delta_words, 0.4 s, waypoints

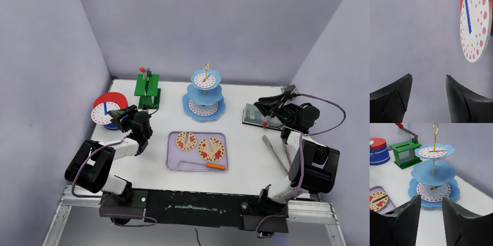R 334 647 561, -75 -12 65, 66 0 75, 31. L -315 705 519, -75 4 66, -3 100 -9, 50. Camera 921, 1 83 56, 100 -1 0

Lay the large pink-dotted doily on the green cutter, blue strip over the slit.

R open 1 L right 4 down 65 away 2 tipaway 5 cw 2 tipright 3 close 1
